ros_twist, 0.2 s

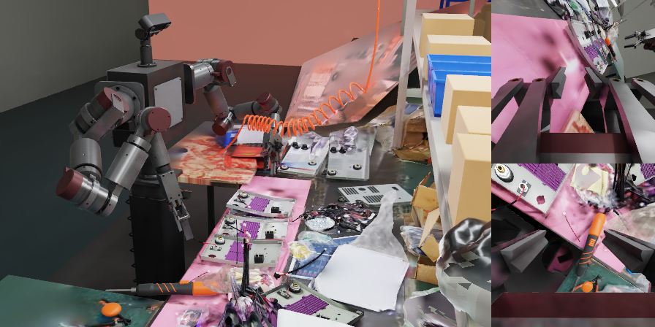R 316 -469 141, 31 -1 -95, 62 -75 21, 83. L 336 271 83, 20 -84 -50, -49 -53 69, 32. Camera 937 -1679 855, -32 88 -34, 94 34 0

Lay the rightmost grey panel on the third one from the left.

right_twist: {linear: {x: 0.000, y: 0.000, z: 0.000}, angular: {x: 0.00, y: 0.00, z: 0.00}}
right_gripper: {position: 0.083}
left_twist: {linear: {x: 0.082, y: 0.123, z: 0.013}, angular: {x: 0.47, y: -0.87, z: -0.49}}
left_gripper: {position: 0.038}
